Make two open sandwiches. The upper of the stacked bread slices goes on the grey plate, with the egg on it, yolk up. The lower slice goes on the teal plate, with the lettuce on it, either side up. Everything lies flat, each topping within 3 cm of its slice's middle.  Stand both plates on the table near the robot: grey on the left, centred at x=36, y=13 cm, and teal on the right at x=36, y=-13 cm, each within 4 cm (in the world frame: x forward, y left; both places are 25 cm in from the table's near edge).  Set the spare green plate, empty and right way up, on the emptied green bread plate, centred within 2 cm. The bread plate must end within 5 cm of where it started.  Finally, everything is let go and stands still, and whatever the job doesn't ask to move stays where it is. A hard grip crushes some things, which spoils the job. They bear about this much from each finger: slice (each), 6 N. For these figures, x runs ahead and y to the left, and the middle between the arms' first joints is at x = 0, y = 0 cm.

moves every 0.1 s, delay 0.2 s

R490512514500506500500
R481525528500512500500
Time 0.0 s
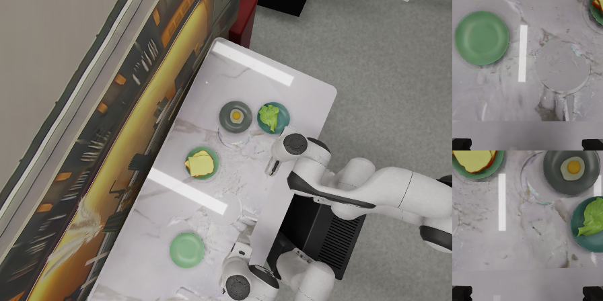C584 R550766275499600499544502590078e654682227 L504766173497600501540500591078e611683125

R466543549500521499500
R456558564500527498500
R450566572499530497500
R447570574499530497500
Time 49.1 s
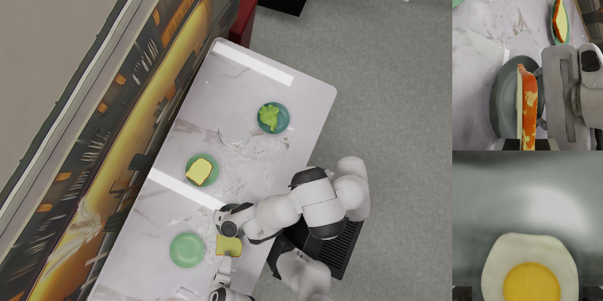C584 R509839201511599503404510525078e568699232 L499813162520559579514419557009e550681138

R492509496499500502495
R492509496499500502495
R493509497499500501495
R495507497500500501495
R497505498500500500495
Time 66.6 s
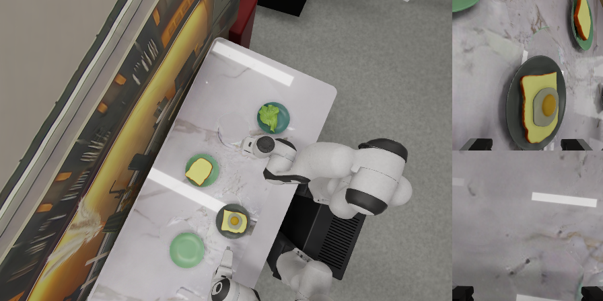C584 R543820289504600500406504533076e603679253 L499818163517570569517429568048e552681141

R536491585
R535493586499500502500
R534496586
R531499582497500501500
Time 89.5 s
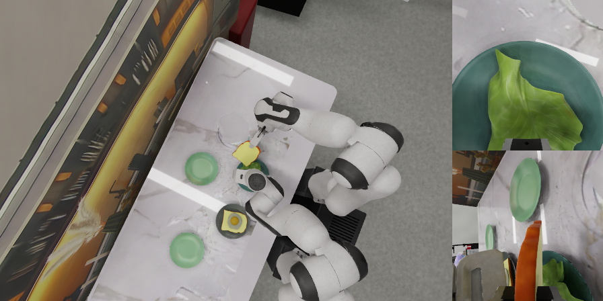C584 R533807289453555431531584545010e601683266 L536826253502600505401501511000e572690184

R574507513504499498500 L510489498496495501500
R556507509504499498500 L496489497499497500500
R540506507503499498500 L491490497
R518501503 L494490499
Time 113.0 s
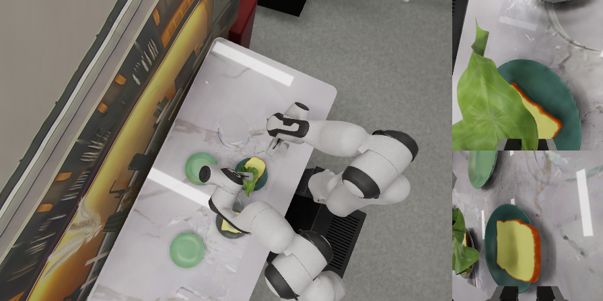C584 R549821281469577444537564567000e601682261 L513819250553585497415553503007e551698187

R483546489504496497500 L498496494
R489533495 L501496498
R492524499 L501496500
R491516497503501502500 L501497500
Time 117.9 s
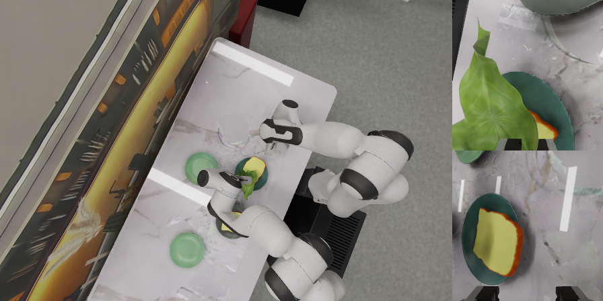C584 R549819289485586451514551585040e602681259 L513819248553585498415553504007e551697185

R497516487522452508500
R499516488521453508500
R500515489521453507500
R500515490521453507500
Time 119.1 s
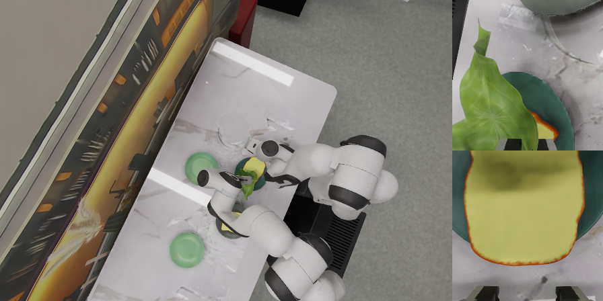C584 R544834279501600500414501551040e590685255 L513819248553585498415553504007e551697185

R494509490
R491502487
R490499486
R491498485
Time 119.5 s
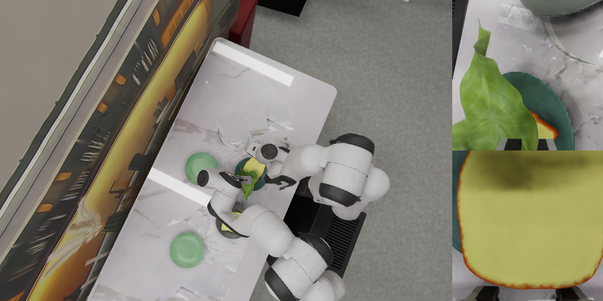C584 R543838277502600499413502549040e585687256 L513819248553585498415553504007e551697185

R492498485
R494499487
R497497493
R500494499
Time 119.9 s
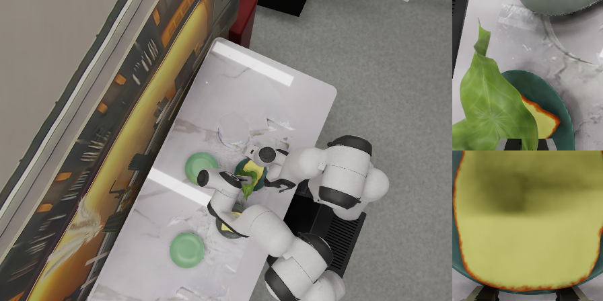C584 R541838273501600500412501548040e584687255 L513819248553585498415553504007e551697185

R504483507498502503500
R507472512495502504500
R512456520488502508500
R519444525482501512500
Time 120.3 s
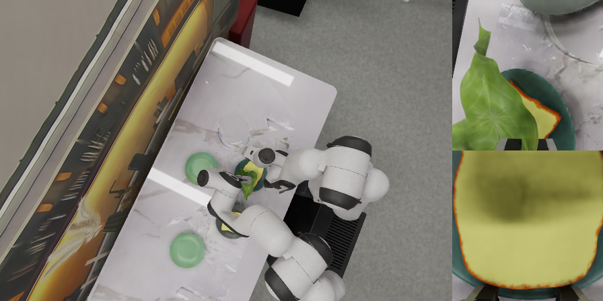C584 R541836274499600497413501550040e589685255 L513819248553585498415553504007e551697185

R523438527479500514500e571470471
R525436526478498515500e567473461
R519445519483498514500
R512457512488498512500
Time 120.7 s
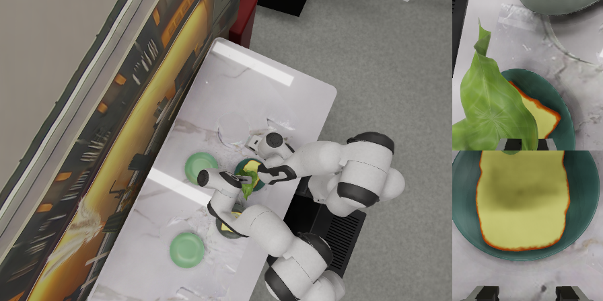C584 R545822281490597477415504552040e601680254 L513819248553585498415553504007e551697185

R507476503495498507500
R504490497498498504500
R503497496
R504499496
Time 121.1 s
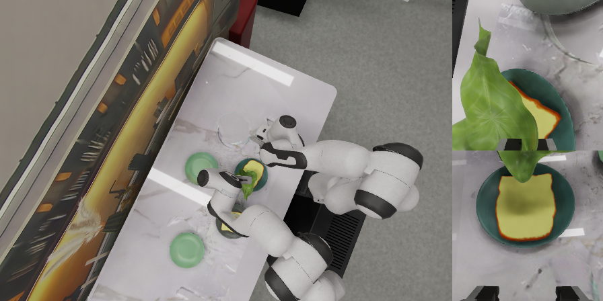C584 R547815284484594471414501551040e609677249 L513819248553585498415553504007e551697185

R504499496
R504499496
R504499496
R504499496
R504498496
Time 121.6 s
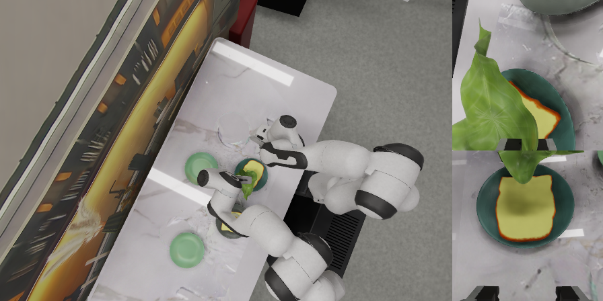C584 R547815284484594471414501551040e609677249 L513819248553585498415553504007e551697185

R503498498
R503497500
R502496501
R501497501
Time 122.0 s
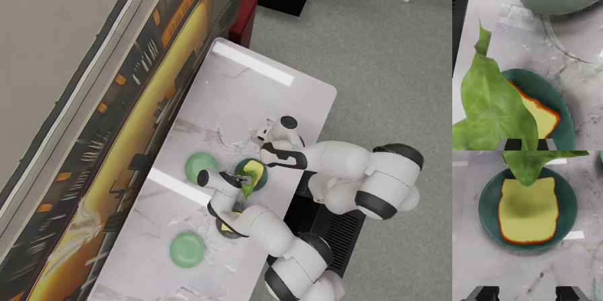C584 R547815283483594470413500550040e609677248 L513819248553585498415553504007e551697185

R500498500
hold
hold
hold
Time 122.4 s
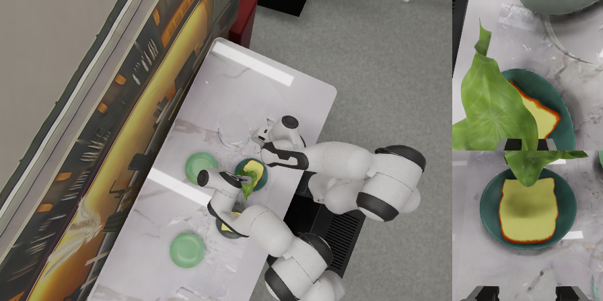C584 R548814283483594470413500550040e610677247 L513819248553585498415553504007e551697185

hold
L506503513501500499500
L512506525502500498500
L520512540504500496500
L525519550505500495500
L519526539504499496500
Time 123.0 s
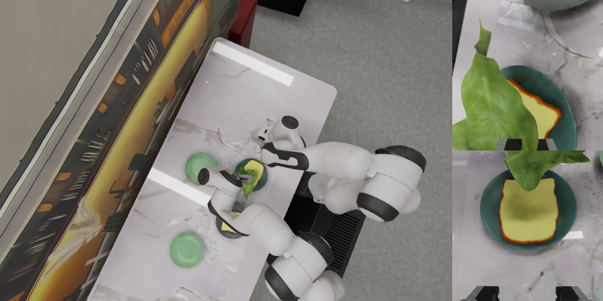C584 R548814283483594470413500550040e610677247 L514819252553585498416553506007e551699187

L510532525503498497500
L501528511502497498500
L496521504502497499500
L496513504503498499500
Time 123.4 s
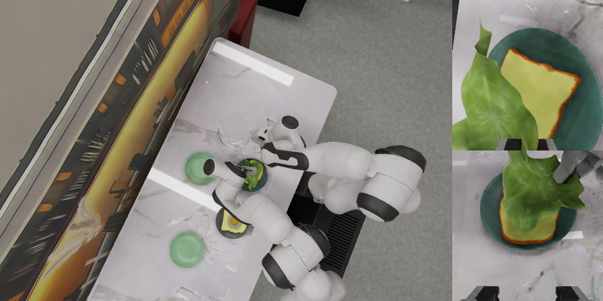C584 R548814283483594470413500550040e610677247 L520828260555583498417556507007e550704192

L497508505503498499500
L498503506504498499500
L498500506504498499500
L499499505504498499519
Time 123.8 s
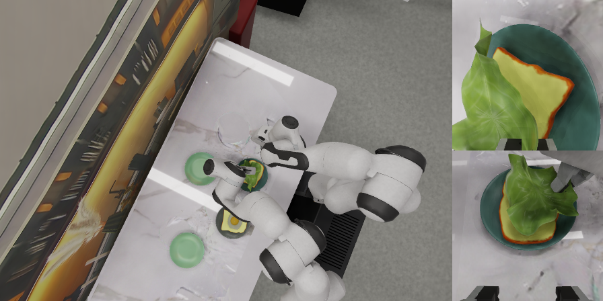C584 R548814283483594470413500550040e610677247 L519830260555583497417555506007e549706194

L499499505504498499519
L499500504504498499512
L499500504504498499500
L499500504504498499500
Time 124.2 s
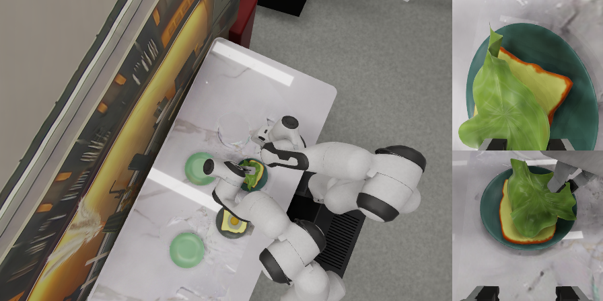C584 R548815283483594470413500550040e610677247 L519830260555583497417555506027e549706194

L500500504503499499500
L501500502
hold
L500498500
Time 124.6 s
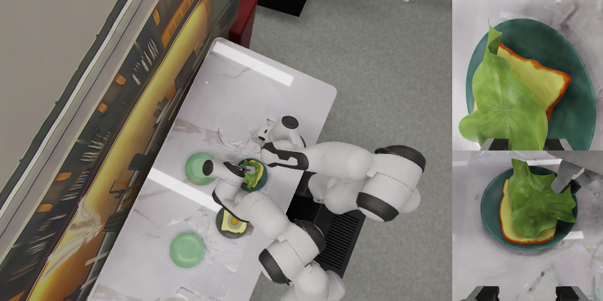C584 R548815283483594470413500550040e610677247 L518830261556583500417556506025e548706194

L498497500
L492487499
L486478499
L476466495501502500500
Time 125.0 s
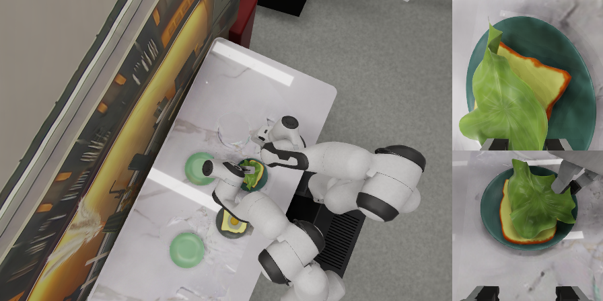C584 R548815283483594470413500550040e610677248 L518829261556583501417556507025e547706193

L470457488501505501500
L460462465505514504515
L454469444509522507515
L451484421513531509508
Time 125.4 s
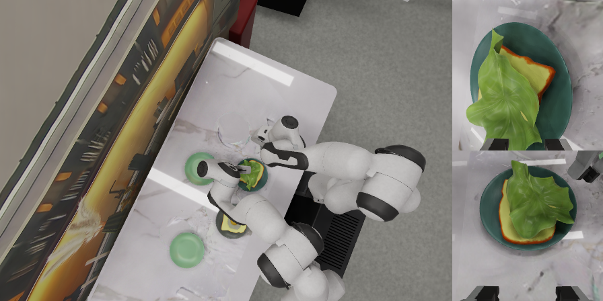C584 R547815283483594470413500550040e610677248 L510822261555584504417554512031e546704190

L453496405516537510500
L456501401517539512500
L459501403518539512500
L461499408518538513500
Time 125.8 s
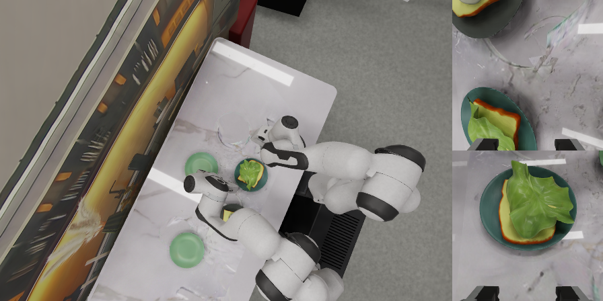C584 R547815283483594470413500550040e610677248 L492820239547588503421541546039e543699182

L462496411518538513500
L462495412518538513500
L462496413517538512500
L461496413517538512500
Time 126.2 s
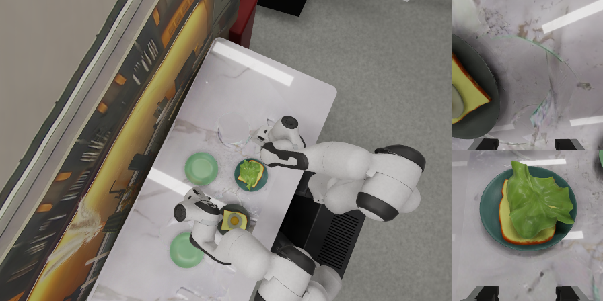C584 R547815283483594470413500550040e610677248 L475822210536593507444515581039e538695170

L460497414517538512500
L460498415517538512500
L460499416517537512500
L460500419518537512500
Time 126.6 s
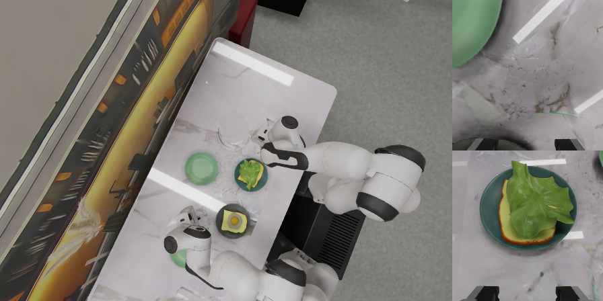C584 R547815283483594470413500550040e610677248 L463822188529595513472495596039e534694161

L458501423519537512500
L454503426519537511500
L452505428519536510500
L453507434518535508500
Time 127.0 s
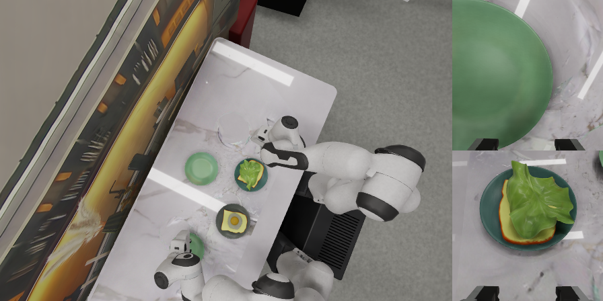C584 R547815283483594470413500550040e610677248 L450822162522595522510476596039e528695150

L454507438518533507500
L462507453515527506500
L469506466512521504500
L482504486507512501500
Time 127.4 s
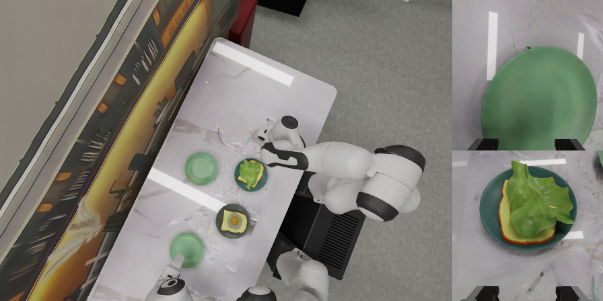C584 R547815283483594470413500550040e610677248 L438823140521593531543463583039e521701140

L491502501503506499500
L496500508501503498500
L499499509501502498500
L500498505
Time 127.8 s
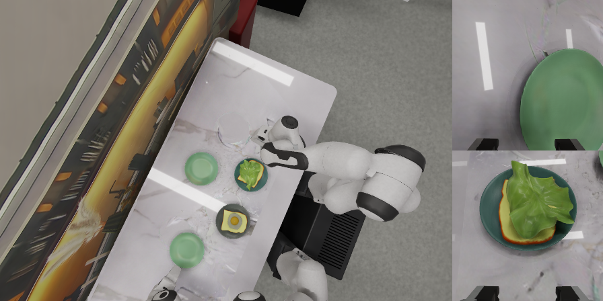C584 R547815283483594470413500550040e610677248 L434824136521592534551460576039e517705136

L500498502
hold
hold
hold
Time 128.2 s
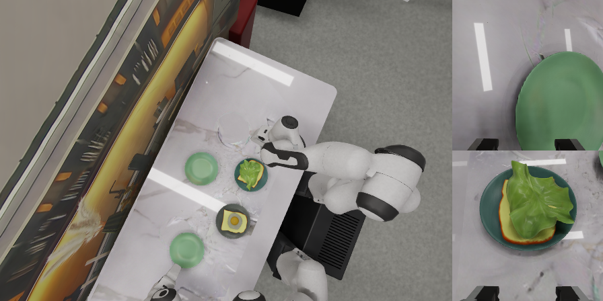C584 R547815283483594470413500550040e610677248 L434824137521592534551460576039e517705136

hold
hold
hold
hold
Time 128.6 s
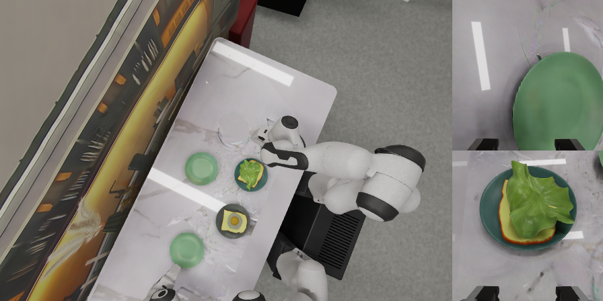C584 R547815283483594470413500550040e610677248 L434824137523591535551459575039e517705136

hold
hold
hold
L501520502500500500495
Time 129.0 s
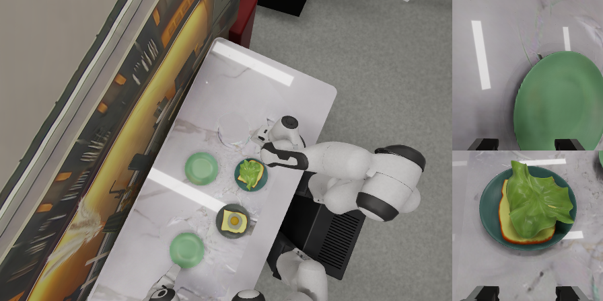C584 R547815283483594470413500550040e610677248 L434824137523591534551459575039e516706137

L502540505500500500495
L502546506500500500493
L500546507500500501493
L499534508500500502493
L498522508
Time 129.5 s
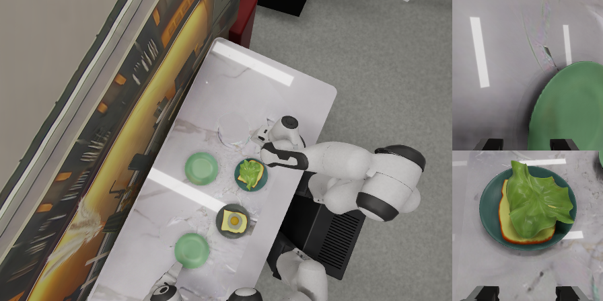C584 R547815283483594470413500550040e610677248 L436835138525591534550458576022e513710137

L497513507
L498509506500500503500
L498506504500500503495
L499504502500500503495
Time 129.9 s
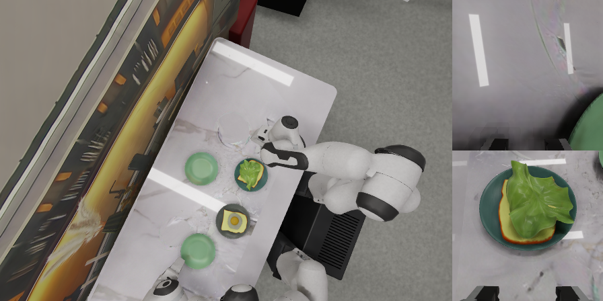C584 R547815283483594470413500550040e610677248 L436840140525591534550458576025e511713138

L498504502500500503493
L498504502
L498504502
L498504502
